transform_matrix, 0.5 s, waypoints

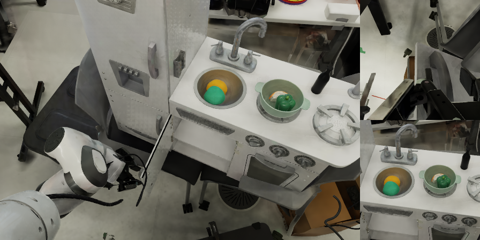R 587 71 84, -3 -48 -88, 100 -7 0, 44. Camera 207 12 1034, 51 -11 -86, -21 -98 0
matrix: 0.062 0.998 -0.031 0.587 0.877 -0.069 -0.476 0.071 -0.477 0.003 -0.879 0.084; gripper: 0.044

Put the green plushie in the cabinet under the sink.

matrix: -0.061 0.998 0.031 0.598 0.884 0.068 -0.463 0.104 -0.464 -0.001 -0.886 0.173
